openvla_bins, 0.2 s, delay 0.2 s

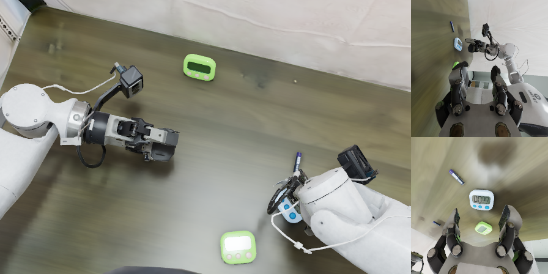R 187 123 985, 0 7 100, 54 84 -6, 93. L -60 9 900, 98 20 8, 13 -25 -96, 49. Camera 1044, 0 -28 -96

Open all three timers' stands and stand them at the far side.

129 128 128 128 128 128 200 128 128 129 128 128 128 101
